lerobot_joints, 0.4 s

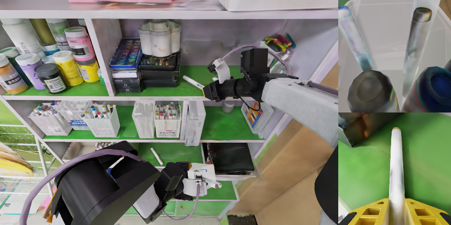R joints 2 113 97 -21 -31 -22, 545 -135 273, 66 55 -51, 64 -77 0, 14. L joints -43 130 43 54 6 53, 332 -81 -1, 55 -63 -54, -76 -12 -64, 76. Camera 61 3 605, 73 1 -68, 1 -100 0
{"right_j1.pos": 1.7, "right_j2.pos": 112.9, "right_j3.pos": 96.7, "right_j4.pos": -20.7, "right_j5.pos": -31.4, "right_j6.pos": -22.0, "right_grip.pos": 15, "left_j1.pos": -42.5, "left_j2.pos": 130.1, "left_j3.pos": 42.7, "left_j4.pos": 54.1, "left_j5.pos": 5.7, "left_j6.pos": 52.6, "left_grip.pos": 81}

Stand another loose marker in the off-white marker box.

{"right_j1.pos": -4.3, "right_j2.pos": 91.8, "right_j3.pos": 79.7, "right_j4.pos": -24.3, "right_j5.pos": -37.4, "right_j6.pos": -23.6, "right_grip.pos": 0, "left_j1.pos": -42.5, "left_j2.pos": 130.1, "left_j3.pos": 42.7, "left_j4.pos": 54.1, "left_j5.pos": 5.7, "left_j6.pos": 52.6, "left_grip.pos": 36}
